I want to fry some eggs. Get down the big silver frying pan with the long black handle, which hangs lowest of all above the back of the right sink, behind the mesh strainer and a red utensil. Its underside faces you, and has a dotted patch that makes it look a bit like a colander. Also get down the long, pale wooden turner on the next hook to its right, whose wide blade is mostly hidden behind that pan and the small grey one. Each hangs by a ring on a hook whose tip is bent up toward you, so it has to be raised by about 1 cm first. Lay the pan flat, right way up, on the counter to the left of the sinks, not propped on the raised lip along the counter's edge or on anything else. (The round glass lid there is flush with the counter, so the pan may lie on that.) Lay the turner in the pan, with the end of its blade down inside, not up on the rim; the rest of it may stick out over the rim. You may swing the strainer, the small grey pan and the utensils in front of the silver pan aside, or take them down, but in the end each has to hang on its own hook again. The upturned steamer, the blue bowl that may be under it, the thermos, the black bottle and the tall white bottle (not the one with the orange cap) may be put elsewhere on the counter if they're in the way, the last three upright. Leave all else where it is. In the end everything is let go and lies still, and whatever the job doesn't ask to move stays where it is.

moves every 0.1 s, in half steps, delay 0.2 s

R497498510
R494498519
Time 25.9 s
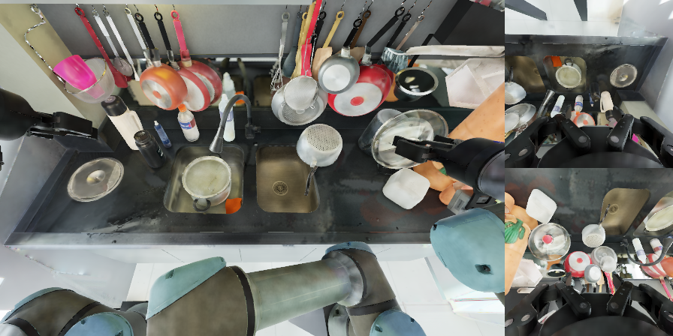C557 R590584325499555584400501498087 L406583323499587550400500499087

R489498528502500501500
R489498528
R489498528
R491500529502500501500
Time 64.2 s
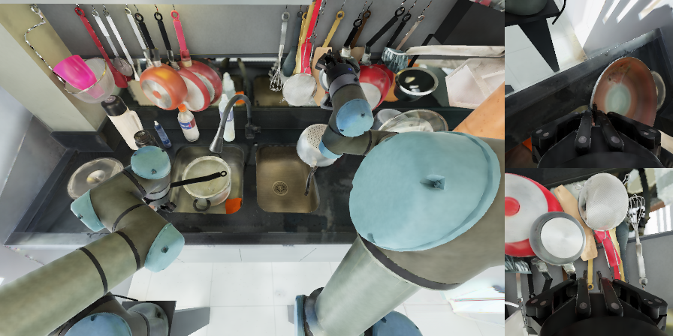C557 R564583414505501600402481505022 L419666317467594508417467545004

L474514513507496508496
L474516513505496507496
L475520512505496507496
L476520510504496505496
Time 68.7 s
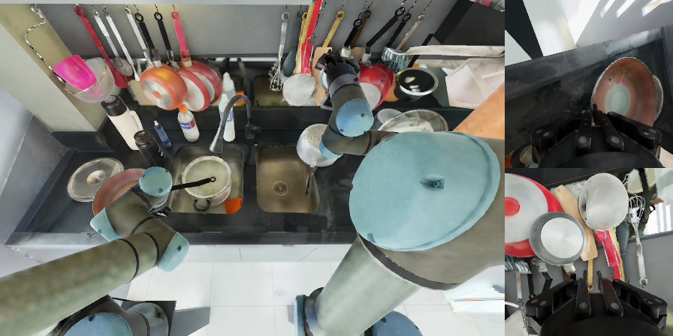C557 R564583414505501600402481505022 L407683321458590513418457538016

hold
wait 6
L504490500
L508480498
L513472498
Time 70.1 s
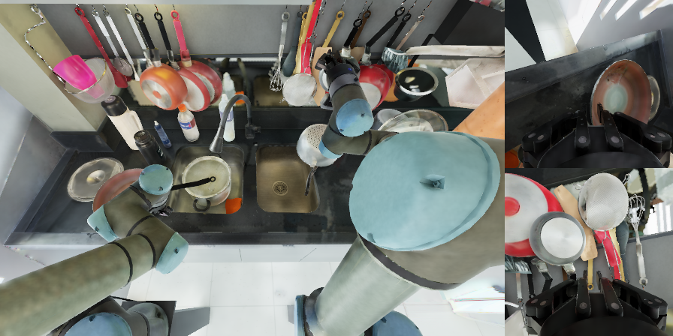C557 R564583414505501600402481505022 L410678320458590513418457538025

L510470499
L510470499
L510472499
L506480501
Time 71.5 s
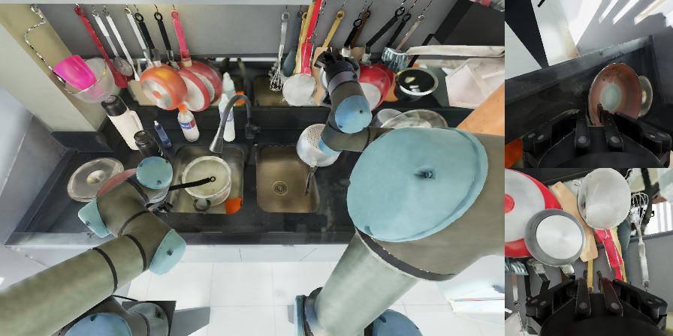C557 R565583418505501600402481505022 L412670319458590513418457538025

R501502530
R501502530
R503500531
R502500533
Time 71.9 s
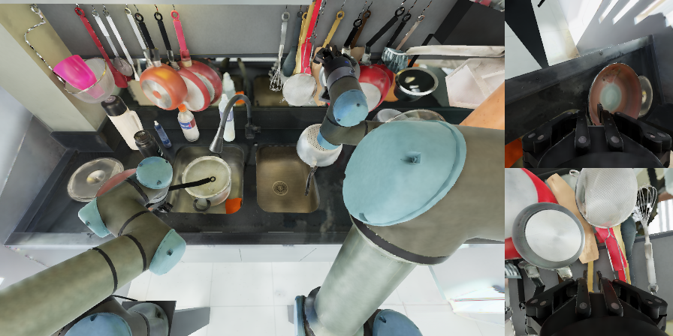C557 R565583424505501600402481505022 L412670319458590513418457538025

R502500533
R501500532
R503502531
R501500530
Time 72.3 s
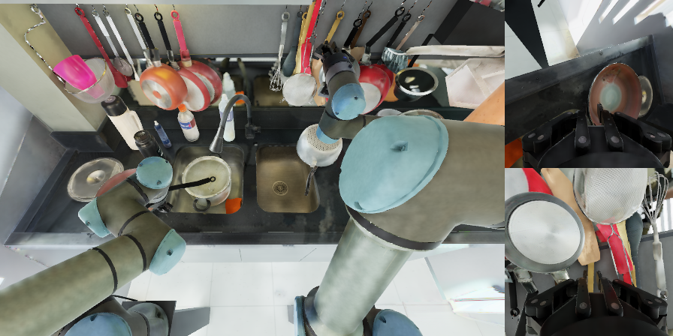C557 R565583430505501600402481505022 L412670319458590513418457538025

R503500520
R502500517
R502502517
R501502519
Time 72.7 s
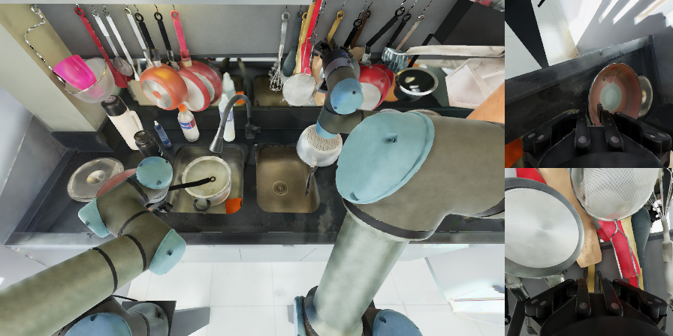C557 R565583434505501600402481505022 L412670319458590513418457538025

R502500517
R501500510
R502500505
R500500500500500500477
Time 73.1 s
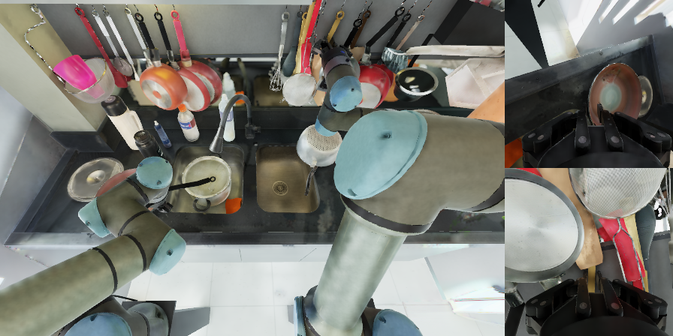C557 R566583437505501600402481505022 L412670319458590513418457538025

R500500500500500500477
R500500500500500500478
R500500500500500500484
R500500500500500500484
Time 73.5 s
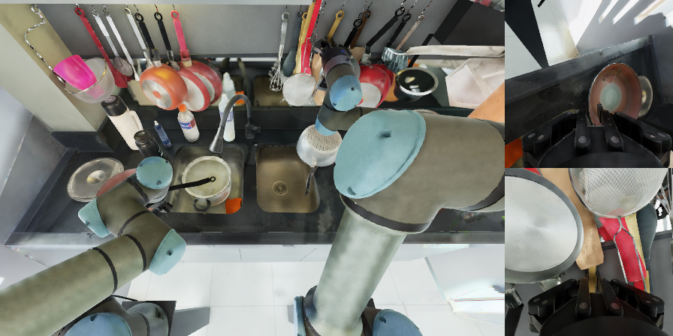C557 R566583437505501600402481505016 L412670319458590513418457538025

R500500500500500500484
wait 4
R500498500
R500494500
R500490500
R500488500
R500486496
R499490493
R499492490
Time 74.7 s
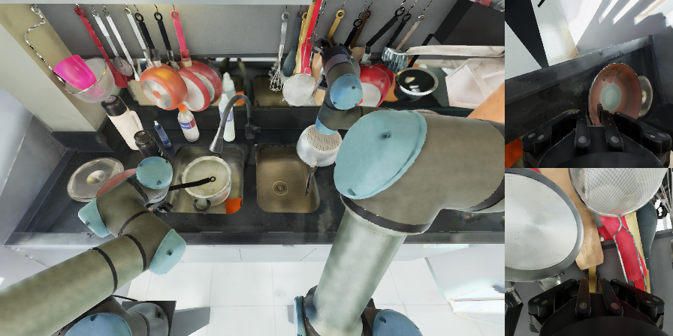C557 R566582438505502600402481505016 L412670320458590513418457538025

R500494491
R500492488504500500490
R500494488
R500496491
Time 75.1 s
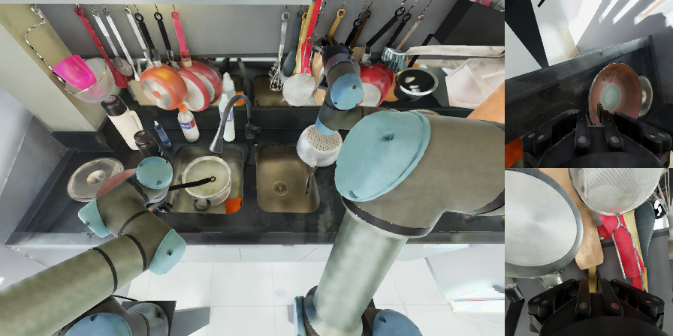C557 R565581436505501600402481505016 L412670320458590513418457538025

R501500494503500499490
R502496492
R500496491504500500490
R499500493504500500490
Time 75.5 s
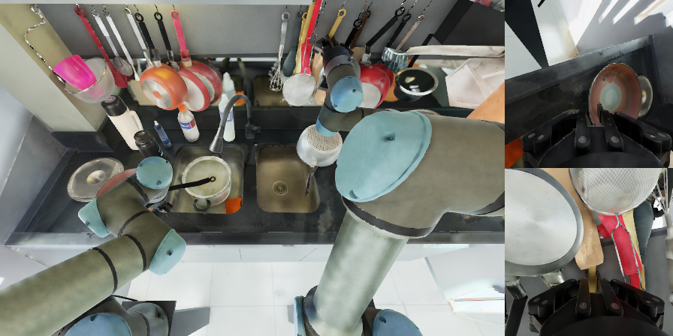C557 R565581435505498600402481505016 L412670320458590513418457538025

R499496493
R500500496
R500500496
R501496494503500499490
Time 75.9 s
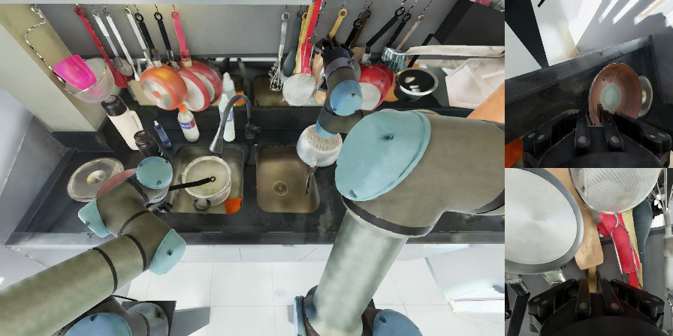C557 R565581434505497600402481504016 L412670320458590513418457538025

R499496493
R501496494504500500490
R500496496
R499490497
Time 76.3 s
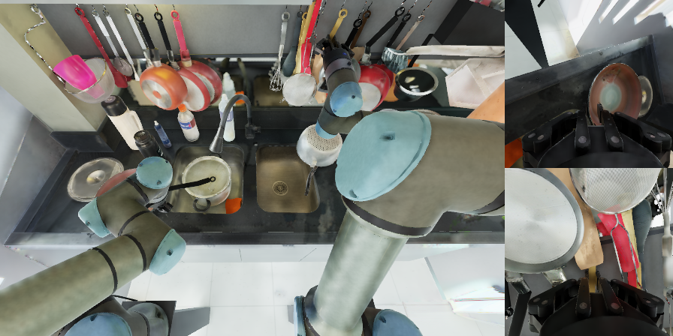C557 R565580433505495600402481504016 L412670320458590513418457538025

R501492498
R501492498
R501494498
R501494498
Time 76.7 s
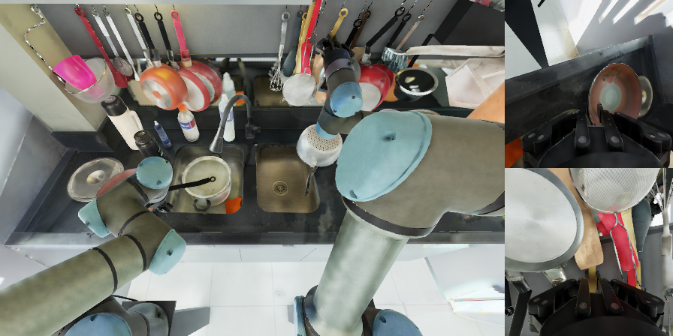C557 R566580433505495600402481504016 L412670320458590513418457538025

R501494498
R500496500
hold
hold
hold
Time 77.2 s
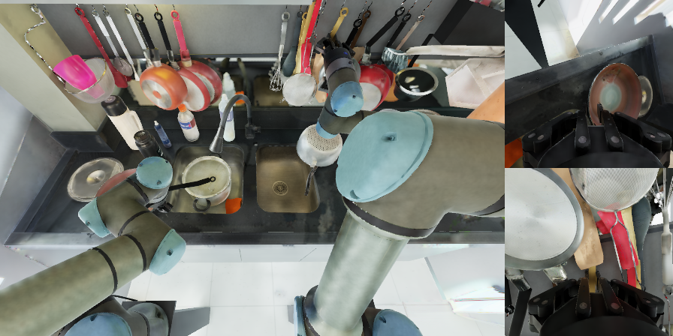C557 R566579433505494600402481504016 L412670320458590513418457538025

hold
R500490500502502501490 L497490501
R502480501 L493480501
R502470501503504499490 L491472500
R503466499 L491470500
R503466499503504499490 L491468500
R503466499 L490468501
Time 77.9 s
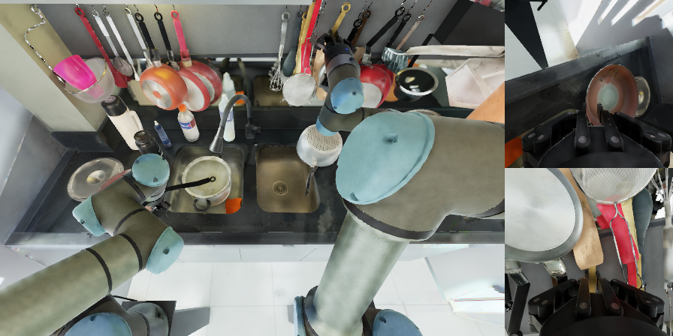C557 R566575433507493600402481506016 L411666319458590513418457538025

R503468499504504502490 L488470500
R503466499 L488470500
R501466498504504502490 L487470499501498498500
R501466498 L484470500502496496500
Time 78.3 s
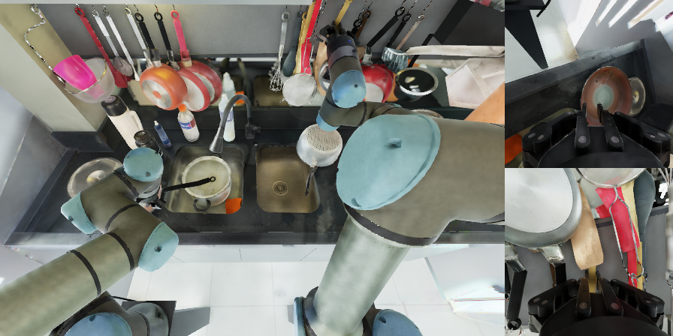C557 R566569433509492599402480507016 L409660319458590513418457538025

R500466496504502500490 L482474499502496496500
R501466494 L480476498503496495500
R499466493504500502490 L479478497503494495500
R500468491 L477478496504492493500
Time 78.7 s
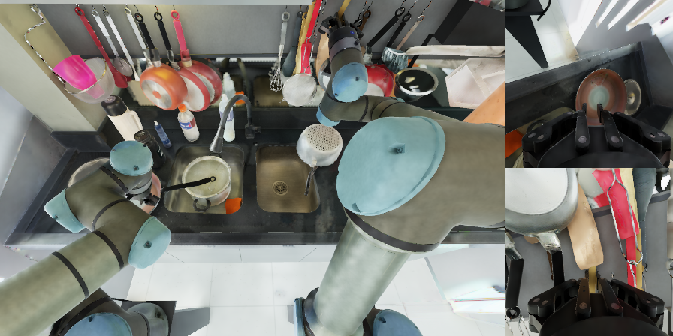C557 R566563432510490599402480508016 L405656319459591513417458535025

R499468490504498502490 L475482495504492493500
R499468490504498500490 L474484497504492493500
R498468487505496503490 L474486497504492493500
R499468486505496503490 L474486497505492491500
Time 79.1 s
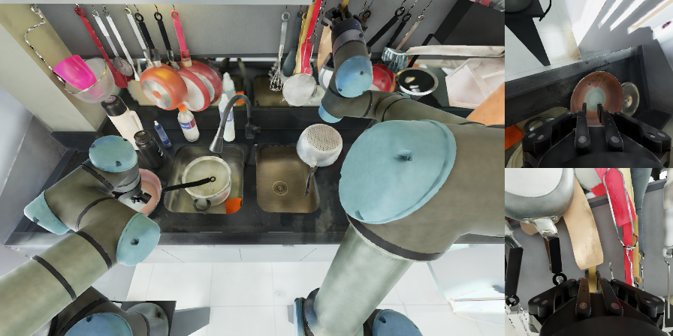C557 R566558431509488599403479507016 L401652319463592513413461530025

R498470483507496504490 L472486496505492491500
R496474482508496502490 L472484496505490491500
R495476479508494502490 L472484496505490491500
R496476477508494502490 L472484496505490491500
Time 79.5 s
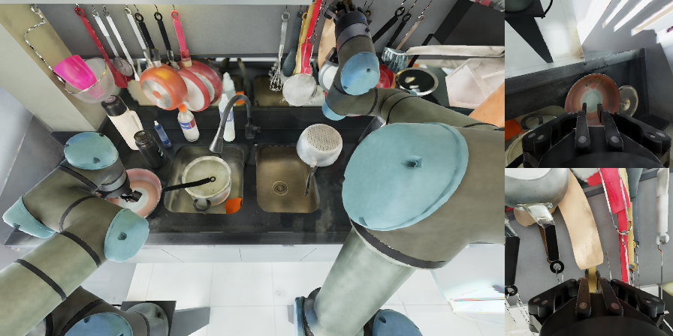C557 R566552428507484599403476503016 L396650318467593513410464524025

R497480476508494502490 L472486496505492491500
R497480476510494503490 L474486497504492493500
R498484474511492501490 L474486497505492491500
R499486472512492502490 L474484497507490492500
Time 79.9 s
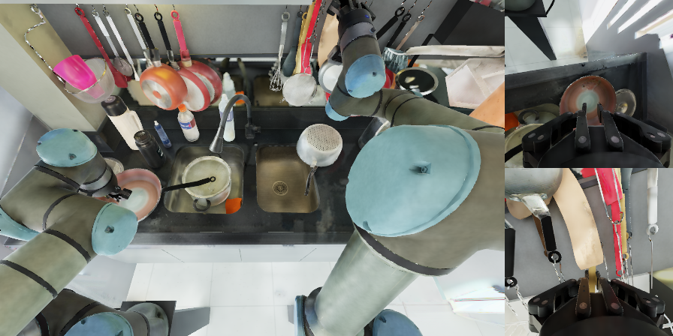C557 R565548424503479598403475498016 L390647317471595514407469517025

R501490469512492502490 L472484496507490492500
R501492469512492502490 L471484498504490493500
R501496469513494501490 L471486498505492491500
R501496469513494501490 L472486496505492491500
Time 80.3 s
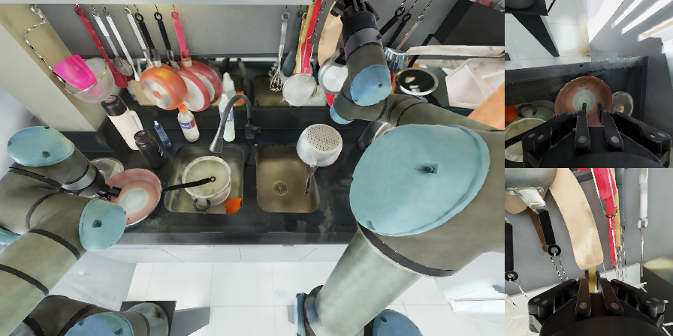C557 R565545418499471596404474491016 L385644316474595516404473510025

R502498467513494501490 L472486496505492491500
R503500470512494500490 L472486496504490493500
R501498469513496501490 L474486497505490491500
R501498469513496501490 L474486497505490491500
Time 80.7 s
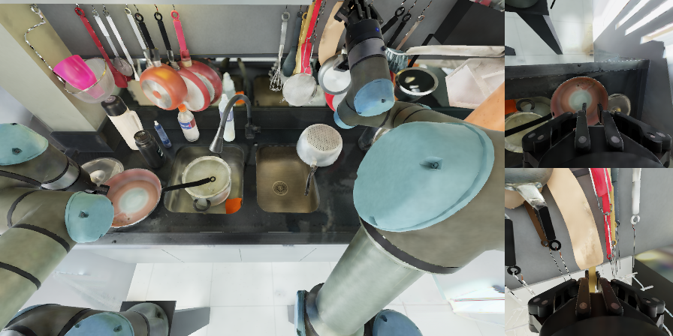C557 R565544412495463593404475485016 L380642316479596517403478504025

R501500469514498503490 L474486497505492491500
R503502470514498503490 L471486498504492493500
R503500470514498503490 L472486496504492493500
R503500470512498502490 L471486498505490491500
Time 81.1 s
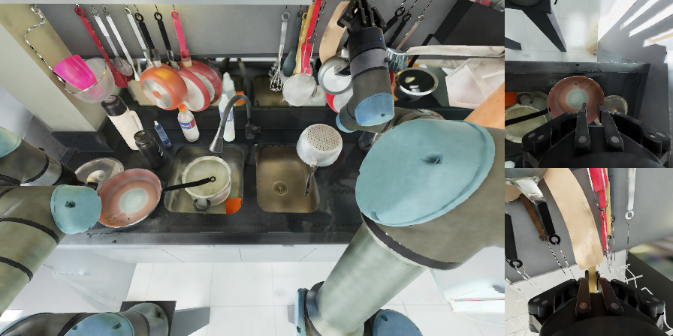C557 R565543407494454589405476481016 L375640315482597519402482498025

R503500470512500502490 L474486497507490492500
R502500471512500502490 L471486498507490492500
R502500471511500504490 L472486496504492493500
R500498470511500506490 L472486496505492491500
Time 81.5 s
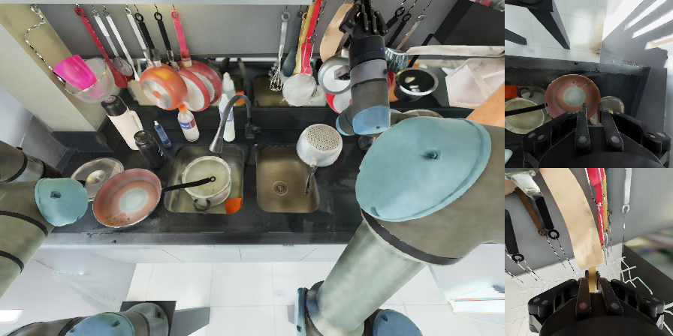C557 R566542401494446584405476478016 L370637314486597521401487491025

R501498469509502505490 L474486497505492491500
R499496468509502505490 L474486497505490491500
R499496468509502505490 L471486498504490493500
R497496469508500507490 L472486496504490493500
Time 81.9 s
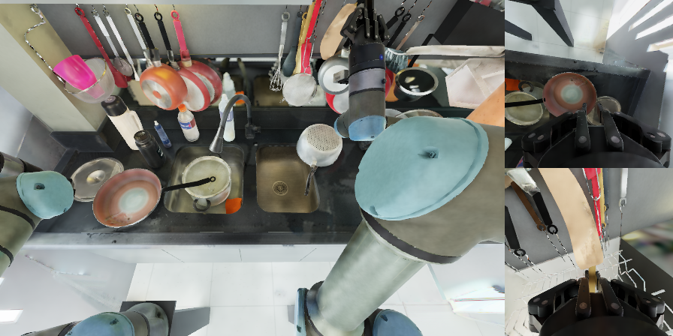C557 R566542395496441581406475477016 L365634314490597523401493485025

R495498468503500506490 L472486496504492493500
R492500468501500507490 L474486497505492491500
R491502470498500508490 L472486496505492491500
R489504471495500509490 L471486498505490491500
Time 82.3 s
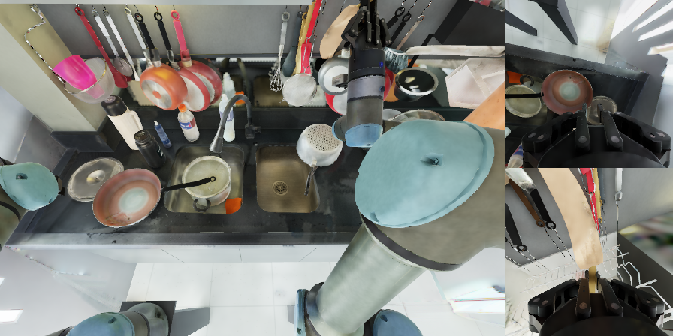C557 R565541389499439579407472477016 L360632313493597525402498479025

R489506471493498508490 L471486498505490491500
R487506470491498509490 L474486497505490491500
R488506473489498508490 L474486497504492493500
R486506472488498509490 L474486497504492493500
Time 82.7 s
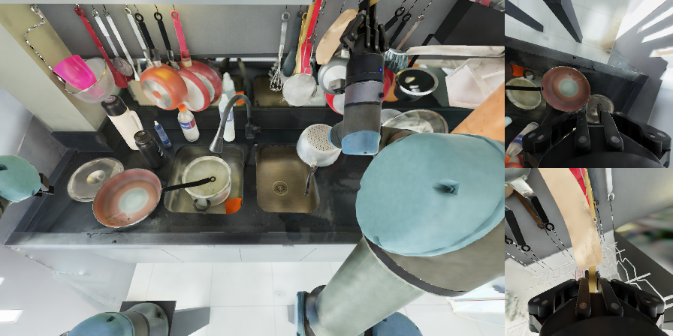C557 R563542384501441581409466477016 L354629312497596527404504473025

R488508473488498509490 L471486498504492493500
R486508472485498510490 L472486496505490491500
R488506473480496512490 L472486496505492491500
R488506473476496514490 L474488497505492491500
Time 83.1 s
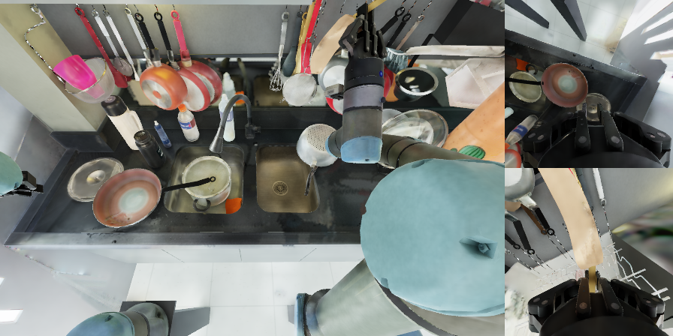C557 R561543379504448586411459479016 L349627312499595530406509468025

R492504482483498511490 L485492499503496495500
R491504484484498509490 L496498500
R493504484483496511490 L502500501
R492504482484496509490
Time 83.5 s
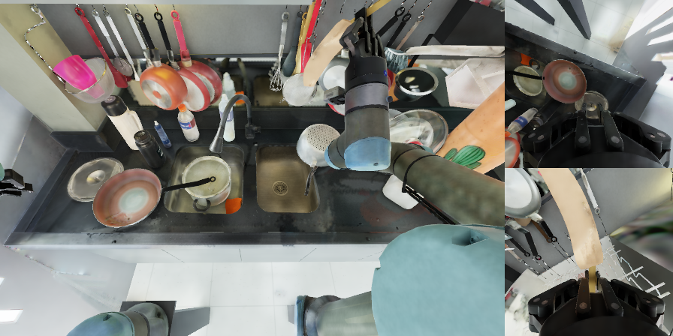C557 R559544376505460591415450483016 L346625311502595532407514465025

R493504484484498509490
R493506484484498509490
R492504482483498511490
R495504488490498506490
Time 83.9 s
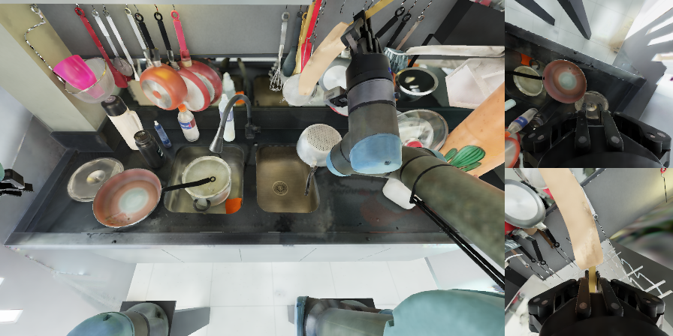C557 R557544373506471595419443487016 L346625311502595532407514465025

R494504490490498506490
R496506491490498506490
R493504487487498507490
R495504488488498505490
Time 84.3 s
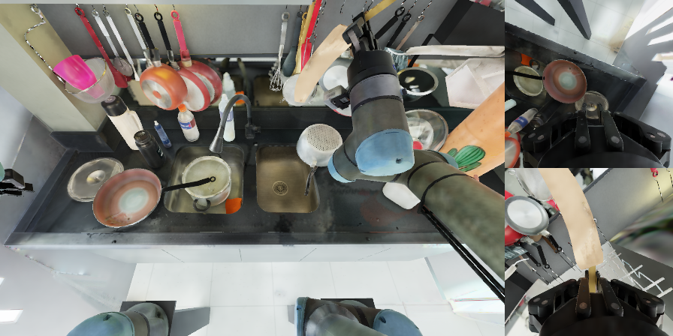C557 R556544370505478597422439490016 L346625312502595532407514465025

R494504490490498506490
R496504491493498505490
R497504494493498505490
R498504492491498504490
